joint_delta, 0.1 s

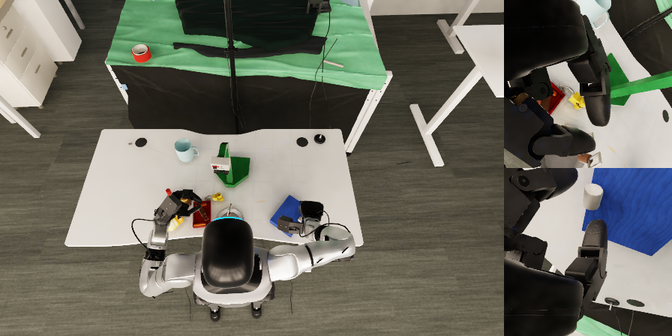R joints -34 -82 87 -14 17 31 -42, 237 -269 61, 4 -2 -100, 100 5 4, 38, tips 2 58 132, 0 106 127, -44 44 62. L joints 5 37 6 -27 -17 34 -17, 254 125 200, 0 -91 -42, -100 0 0, 12, tips 18 -72 127, 17 -87 130, -33 -36 59. Camera -162 -46 1157, 50 -2 -86, -5 -100 0

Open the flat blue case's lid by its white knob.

R513527448463625598441507t500500500i500499500 L500500500500500500500507t500500500i500501500
